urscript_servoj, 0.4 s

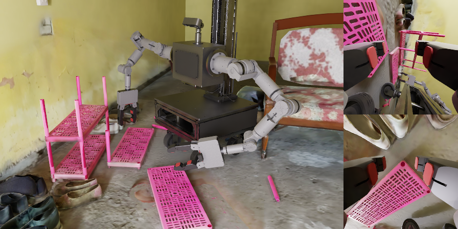R joints -64 -6 24 -104 81 48 97, 222 -658 96, 5 -5 -100, -99 -11 -4, 106. L joints 92 32 -12 -90 -48 -45 -78, 354 242 194, 65 -71 -28, 23 -16 96, 106. Camera 1239 1547 1042, -52 -78 -34, -83 56 0
servoj([-1.1177, -0.1025, 0.4270, -1.8066, 1.4154, 0.8374, 1.6914]) # right
rq_move(0) # right
servoj([1.6032, 0.5566, -0.2046, -1.5659, -0.8367, -0.7781, -1.3684]) # left
rq_move(0) # left

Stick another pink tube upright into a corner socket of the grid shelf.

servoj([1.7011, 0.5659, -0.2206, -1.5990, -0.9462, -0.8289, -1.4846]) # left
